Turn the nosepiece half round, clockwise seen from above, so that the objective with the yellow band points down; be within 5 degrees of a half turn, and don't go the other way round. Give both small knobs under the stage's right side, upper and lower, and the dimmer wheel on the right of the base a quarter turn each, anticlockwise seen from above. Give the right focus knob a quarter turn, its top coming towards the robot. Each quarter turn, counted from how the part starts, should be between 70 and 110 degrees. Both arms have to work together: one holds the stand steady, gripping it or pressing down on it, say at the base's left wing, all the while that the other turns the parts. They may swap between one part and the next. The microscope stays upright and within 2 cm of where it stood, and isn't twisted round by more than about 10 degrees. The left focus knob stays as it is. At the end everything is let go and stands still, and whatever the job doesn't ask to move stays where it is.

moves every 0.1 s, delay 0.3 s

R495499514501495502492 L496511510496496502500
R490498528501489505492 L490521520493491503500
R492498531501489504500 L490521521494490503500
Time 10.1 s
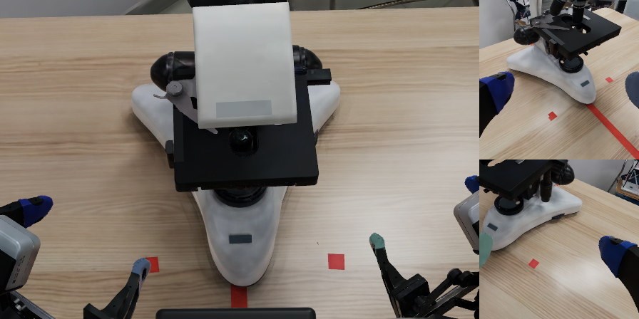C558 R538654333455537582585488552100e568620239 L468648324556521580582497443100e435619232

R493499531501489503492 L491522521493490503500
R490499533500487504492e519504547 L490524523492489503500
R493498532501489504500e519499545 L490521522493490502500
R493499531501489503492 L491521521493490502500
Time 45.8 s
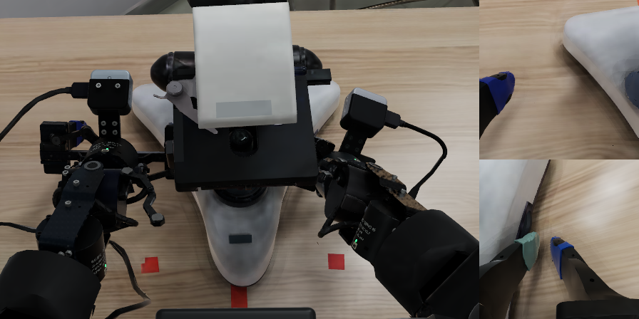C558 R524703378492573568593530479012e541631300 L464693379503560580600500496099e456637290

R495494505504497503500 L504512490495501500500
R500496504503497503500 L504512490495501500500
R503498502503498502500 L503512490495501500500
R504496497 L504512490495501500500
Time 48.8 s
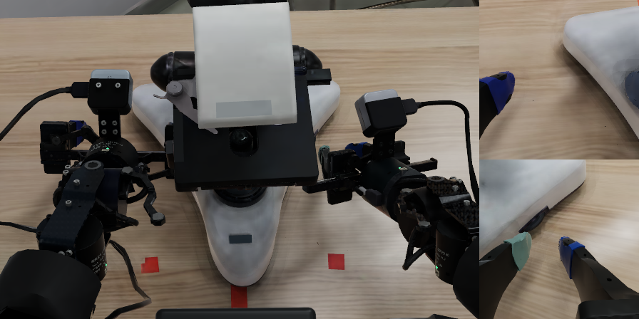C558 R526696376462559571592519534028e555630297 L464693379503560580600500496099e456637290

R483485495508483497506 L504513490495502500500
R481483495508483498500 L504513490495502500500
R481483495508483498505 L504512490495502500500
R482484495508483498500 L504511490495501500500
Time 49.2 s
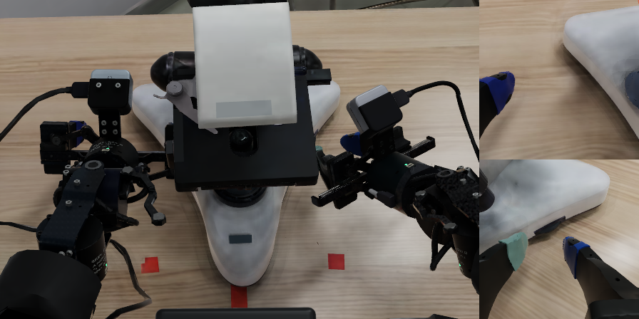C558 R523692374449553567583509555035e558628298 L464693379503560580600500497099e456637290

R488490497505490499500 L504511490495501500500
R496496500502497499500 L504511490495502500500
L504512490495502500500
L504512490495502500500
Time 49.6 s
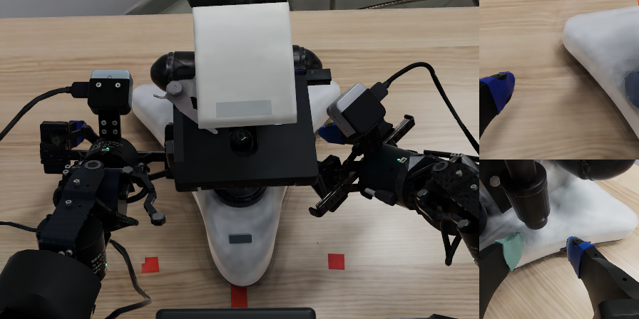C558 R516686372436548560569501573041e560626299 L464693379503560580600500497099e456637290

L504513490496502500500
L504514490496502500500
L504513490495501500500
L503512489494501500500
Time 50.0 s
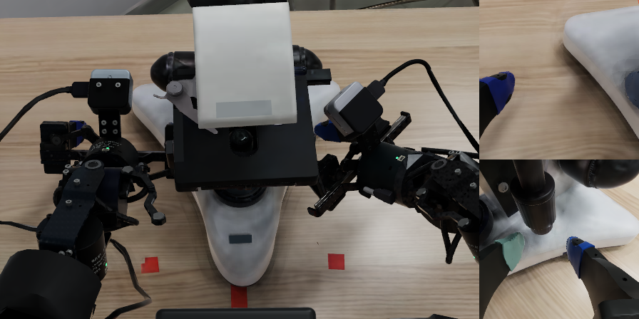C558 R515685372435547559567501574041e560626299 L464693379503560580600500497099e456637290

L504512489494501500500
L504512489495501500500
L504513489495502500500
L504513489495502500500
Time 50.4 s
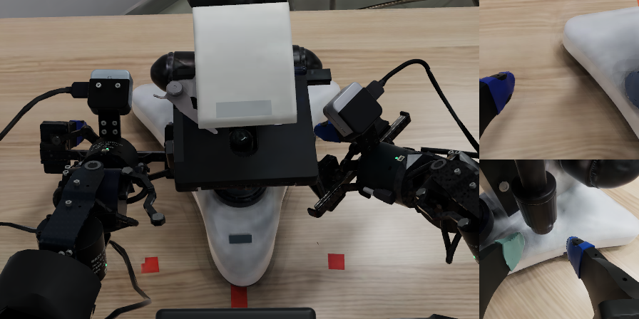C558 R515685372435547559567500574041e560626299 L464693380503559580600500496099e456637290

R498501502500504500493 L504514489495501500500
R496502504500507500493 L504514489495501500500
R493503502499507501500 L504514489495502500500
R491504501499507502500 L504513489495501500500
R490503502499508502500 L504512489494501500500
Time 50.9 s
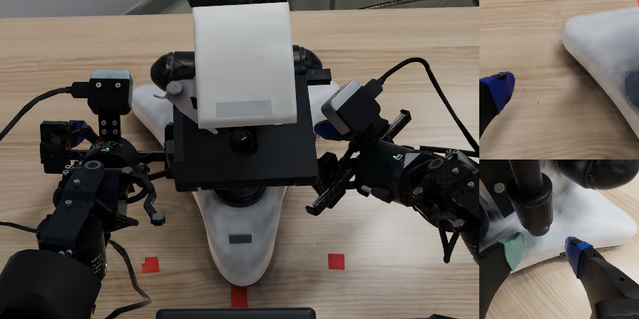C558 R515685372436548561568498573038e560626299 L464693380503560580600500496099e456637290

R491503501499508502500 L504511489494501500500
R493502500499504502500 L504512489495502500500
R496502498 L504512490496502500500
R497502498 L504513490496502500500
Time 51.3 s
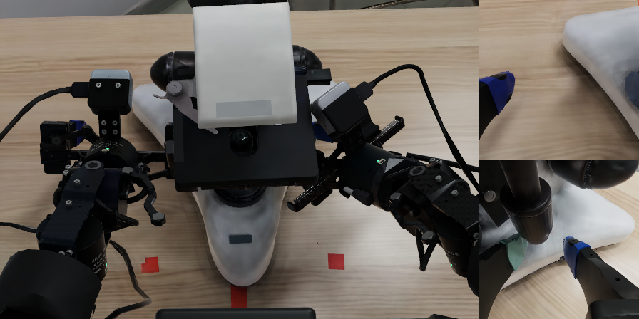C558 R513687374444548567576498565035e559628298 L464693380503559580600500496099e456637290

R497502498 L504513490495502500500
R497502498 L504512489495502500500
R497502498 L504511489495501500500
R497502498 L504511489495501500500
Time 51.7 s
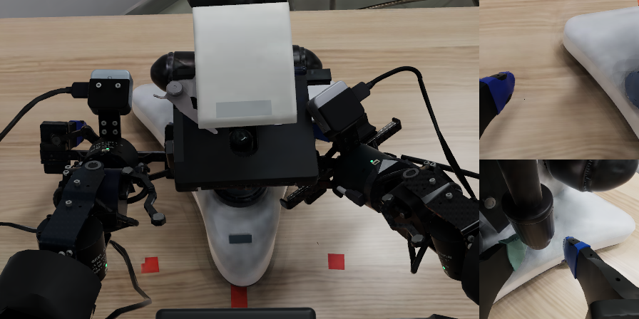C558 R513686375446547569579499562035e558628297 L464693379503560580600500497099e456637290

R498502498 L503512490495502500500
R498501499 L504513490495502500500
L504513490495502500500
L504512490495502500500
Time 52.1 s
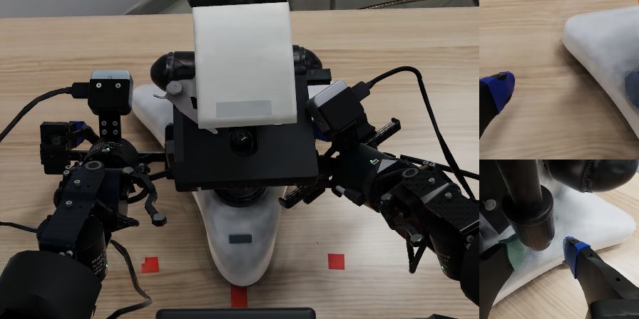C558 R512686375446547570579500561035e558629297 L464693379503560580600500497099e456637290

L504511490495502500500
R499501499 L503511490495501500500
R499502498 L504512490495501500500
R499502498 L504512490495502500500
R499502498 L504512490495502500500
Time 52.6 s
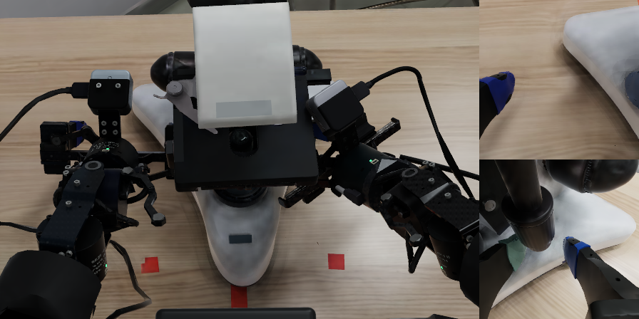C558 R512686375446547570579500561035e558629297 L464693379503560580600500497099e456637290

R499502498 L503512490495502500500
R499502498 L504512490495502500500
R499502498 L504512490495502500500
R499502498 L504512490495502500500
R499502498 L503512490495502500500
R499502498 L503512490495502500500
R499502498500500499474 L504513490495502500500
R499502498500500499474 L504513490495501500500
R500503499500500498487 L503512490495501500500
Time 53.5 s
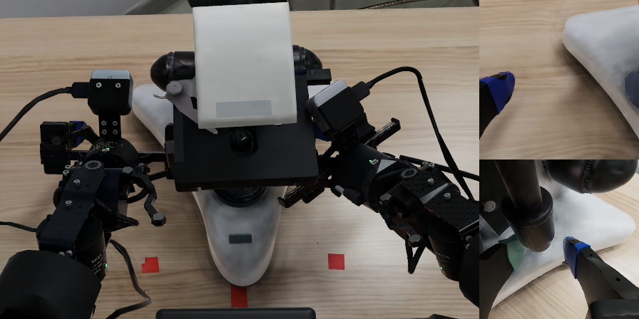C558 R512686375446546570579500561035e558629297 L464693379503560580600500497099e456637290

R502503500501500497490 L504512490495501500500
R502503500501500497490 L504511490495501500500
R501502499501499497490 L503510490495501500500
R501502500 L503510490495501500500
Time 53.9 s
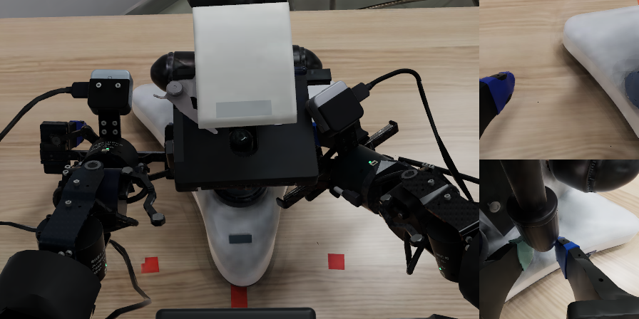C558 R511686375445546569579503561020e558629297 L464693379503560580600500496099e456637290

R501502500 L504511490496502500500
R501502500 L504512491496502500500
R501502500 L503512491496502500500
R501502500 L504512490496502500500
R501502500 L504511490495501500500
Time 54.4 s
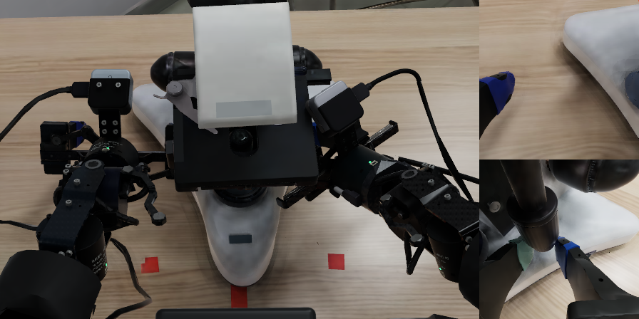C558 R511686375445546569579503561020e558629297 L464693379503560580600500497099e456637290

R501502499 L503511490495501500500
R501502500 L503511490495501500500
R501502500 L504512490496502500500
R501502500 L504512491496502500500
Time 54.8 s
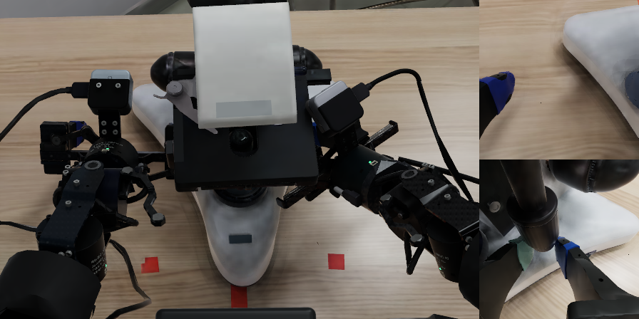C558 R511686375445546569579503561020e558629297 L464693379503560580600500496099e456637290

R501502499499493496490 L503513490496501500500
R500503499498487494490 L503512490495501500500
R502504499497485494490 L504511490495501500500
R501503500497486495490 L503511490495501500500
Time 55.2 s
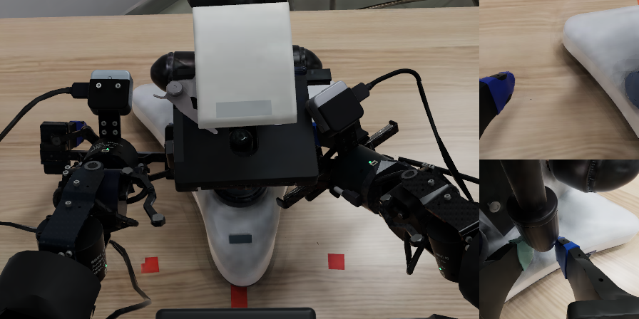C558 R511686375444546569578502562020e557628298 L464693379503560580600500496099e456637290

R501503500496486494490 L504512490495501500500
R501503501496486494490 L504512490495501500500
R501503501498491495490 L503513490495501500500
R501503501499498497490 L503513490495501500500
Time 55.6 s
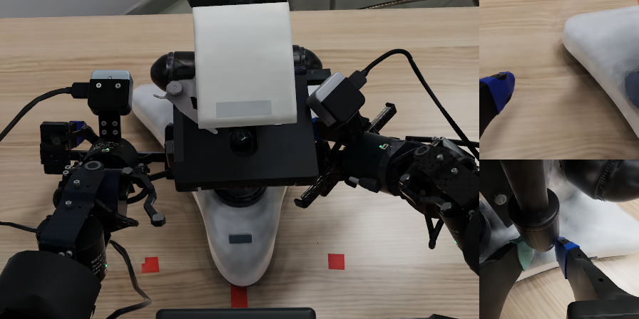C558 R511686374435550557566500575020e556626302 L464693379503560580600500496099e456637290

R500503501 L504513490495501500500
R500503501 L504512490495501500500
R500503501 L504511490495501500500
R500503501 L504511490495501500500
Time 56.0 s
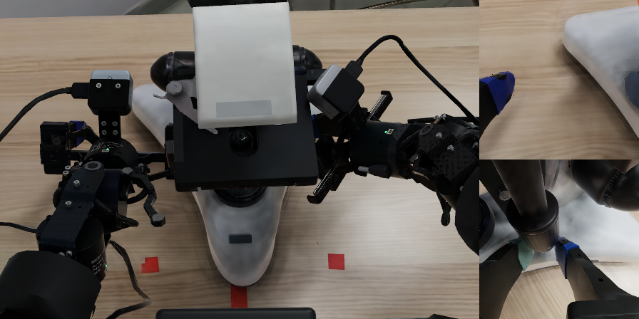C558 R511686374430554546556501583020e552623307 L464693379503560580600500496099e456637290

R500503501 L503512490495501500500
R500503501 L503512490495502500500
R500503501 L504513490495502500500
R500503501500500497514 L504513490495502500500
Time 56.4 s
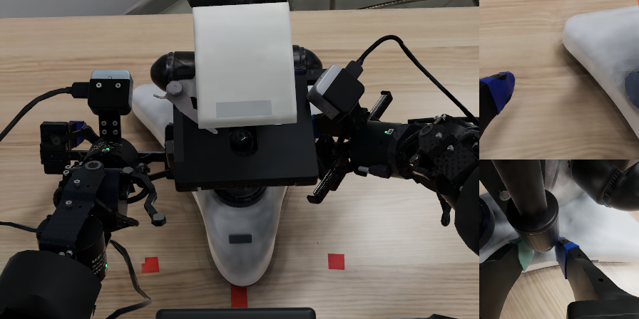C558 R511686374430554546556501583020e552623307 L464693379503560580600500497099e456637290

R500503501500500497510 L504513490495501500500
R501499501501500500506 L504512490495501500500
R502499501 L504511490495501500500
R502499501 L503511490495501500500
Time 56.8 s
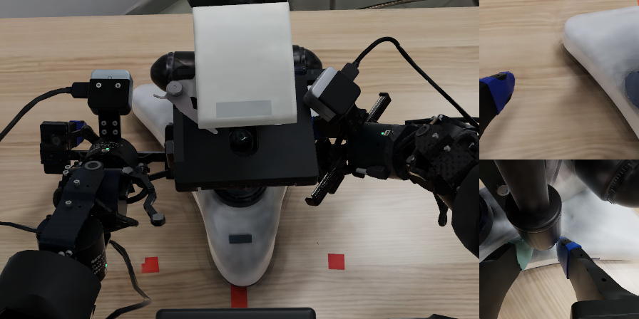C558 R511688373431556546556501583026e551623307 L464693379503560580600500496099e456637290

R502499501 L503511490495501500500
R502499501501506501500 L504512490495502500500
R502499502503512503500 L504513490495502500500
R500499499503514504500 L504513490495501500500
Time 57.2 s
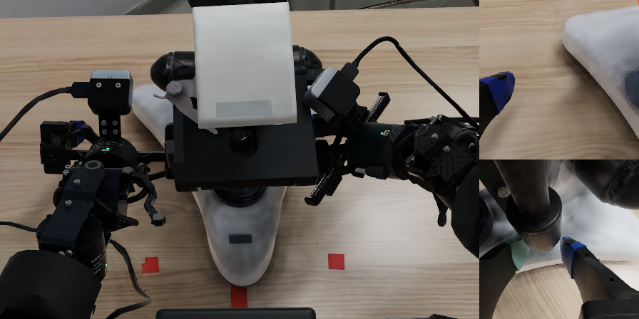C558 R511688373431556546556500583029e551623307 L464693379503560580600500496099e456637290

R500499498503514504500 L503513490495501500500
R498498497503514505500 L503512490495501500500
R498499497503514505500 L504511490495501500500
R498500497501507503500 L504511490495501500500
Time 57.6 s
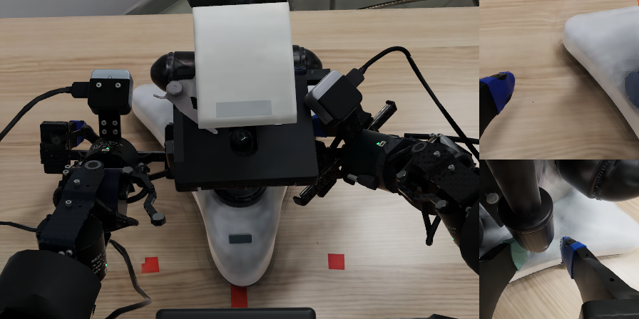C558 R512687375439552560569498572029e556626302 L464693379503560580600500496099e456637290

R498501496 L504511490495501500500
R499501497499499500479 L503512490495502500500
R498502497499499500479 L504513490495502500500
R500502499500500498489 L503513490496502500500
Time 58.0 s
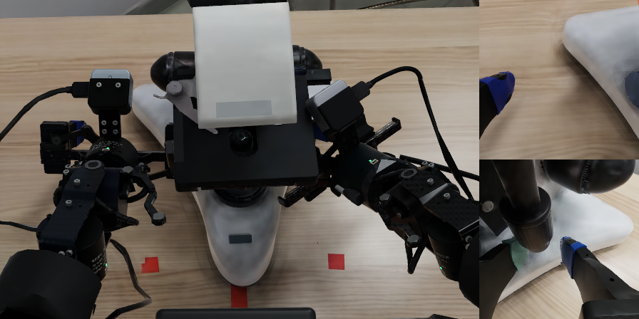C558 R513686375447547571580499561030e558629297 L464693379503560580600500497099e456637290

R501502500501500498490 L504513490496501500500
R501502500500500498490 L504512489495501500500
R501502499499494497490 L504511489494501500500
R500502499498488496490 L504511490495501500500
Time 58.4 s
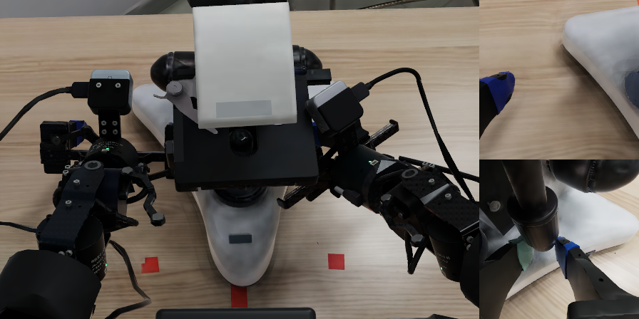C558 R512686374445547569579502561020e558629297 L464693379503559580600500496099e456637290

R501503499497485495490 L504513490496502500500
R501502500496485495490 L503513490496502500500
R500502500496486495490 L503513490495501500500
R500502501496486495490 L504512490495501500500
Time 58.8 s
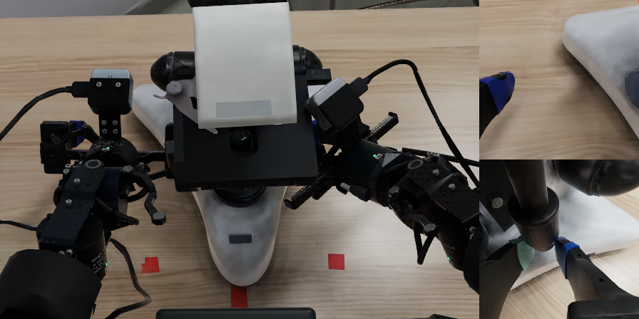C558 R512686374439549563572500569020e557627300 L464693379503560580600500496099e456637290

R500502501497492497490 L504512489495501500500
R501502501499498498490 L503511489495501500500
R499502501 L504511490495501500500
R499502501 L504512490495502500500
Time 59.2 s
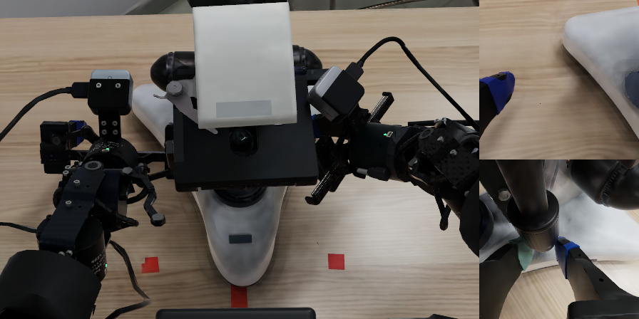C558 R511686374431554547557500582020e554624306 L464693379503559580600500496099e456637290

R499502501 L503513490495502500500
R499502501 L503513490495502500500
R499502500 L504513490495501500500
R499502501 L504512490495501500500
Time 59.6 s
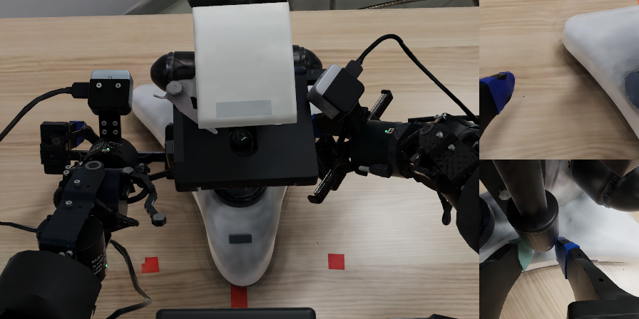C558 R511686374430555546555501583020e552623307 L464693379503560580600500497099e456637290

R500503501 L504511490495501500500
R499502501 L503511490495501500500
R499502501 L503511490495501500500
R499502500 L503512490495501500500
